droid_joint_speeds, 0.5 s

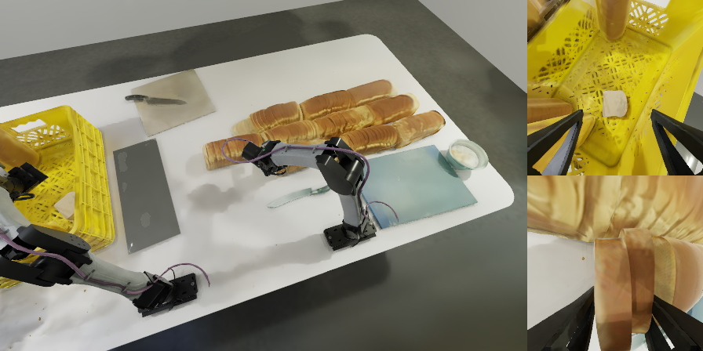R joints 40 118 81 -49 33 33, 356 -170 54, 38 -38 -84, 1 -91 42, 51. L joints 37 117 117 -53 1 0, 424 671 237, 49 36 -80, 60 -80 1, 89. Camera -59 27 872, 42 -14 -90, -30 -95 1

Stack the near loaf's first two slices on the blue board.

[0.00, 0.00, 0.01, -0.01, 0.00, 0.00, 0.49, 0.00, 0.00, 0.00, 0.00, 0.00, 0.00, 0.00]
